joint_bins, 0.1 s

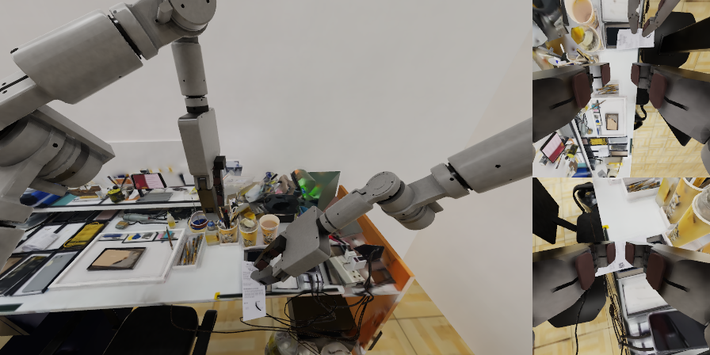R joints 31 75 122 105 12 14 -88, 413 35 85, 10 61 -79, 98 -20 -3, 29. L joints -37 96 -7 -46 -117 116 27, 478 153 285, 0 -1 -100, -100 -2 0, 49. Torso joints 97. Base. Camera 53 1 635, 87 1 -49, 0 -100 -1

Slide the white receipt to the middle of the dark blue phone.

132 135 126 126 131 128 136 80 128 128 128 128 128 128 128 122 128 128 128 128
